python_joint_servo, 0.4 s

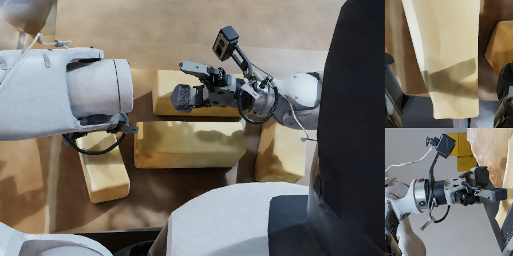R joints -158 57 134 -109 89 -38 10, 374 80 224, 17 99 -1, 0 -1 -100, 111. L joints -49 -35 50 -132 -65 57 -20, 316 224 125, 17 1 -99, 15 -99 1, 99. Camera 11 200 847, 39 -21 -90, -8 -98 20
right.servo_j([-2.759, 1.000, 2.336, -1.896, 1.559, -0.665, 0.169])
right.gripper.move(0.111)
left.servo_j([-0.852, -0.613, 0.875, -2.301, -1.128, 0.999, -0.340])
left.gripper.move(0.099)

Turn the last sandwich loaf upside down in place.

right.servo_j([-2.769, 1.032, 2.349, -1.883, 1.565, -0.666, 0.147])
right.gripper.move(0.112)
left.servo_j([-0.892, -0.652, 0.928, -2.295, -1.317, 1.000, -0.192])
left.gripper.move(0.100)
